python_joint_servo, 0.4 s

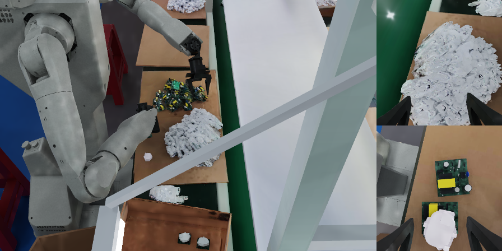R joints -27 -49 77 117 3 -39 44, 274 -18 29, -11 43 -90, 97 24 0, 59. L joints 37 54 -63 -103 35 20 38, 513 82 163, 13 -78 -61, -99 -17 0, 62. Camera 454 -1288 1386, 0 69 -72, 100 0 0
right.servo_j([-0.466, -0.850, 1.336, 2.046, 0.053, -0.685, 0.774])
right.gripper.move(0.059)
left.servo_j([0.649, 0.951, -1.098, -1.799, 0.609, 0.346, 0.664])
left.gripper.move(0.062)

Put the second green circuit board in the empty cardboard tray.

right.servo_j([-0.460, -0.842, 1.343, 2.024, 0.059, -0.674, 0.766])
right.gripper.move(0.060)
